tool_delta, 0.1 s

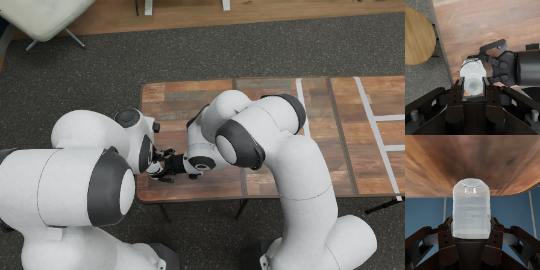R -211 1130 378, -91 42 0, 0 0 -100, 50. L -213 1027 379, 0 100 0, 99 0 -15, 29. Camera 1199, -1 91 42, 100 1 0

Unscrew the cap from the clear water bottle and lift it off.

R503501498500500500460 L499502497501500477471
